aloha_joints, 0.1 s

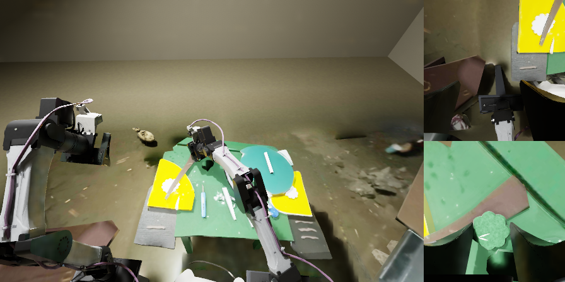R joints 32 152 132 -27 -11 -4, 531 54 35, 47 52 -71, 68 -73 -9, 52. L joints 10 86 112 -88 5 11, 275 349 324, 47 -1 -88, -3 -100 0, 87. Camera -66 -61 884, 64 4 -77, 8 -100 1
[0.180, 1.500, 1.947, -1.540, 0.096, 0.186, 1.00, 0.550, 2.647, 2.307, -0.473, -0.199, -0.077, 0.59]

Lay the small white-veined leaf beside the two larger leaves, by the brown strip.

[0.180, 1.500, 1.947, -1.540, 0.096, 0.186, 1.00, 0.561, 2.640, 2.312, -0.481, -0.196, -0.079, 0.53]
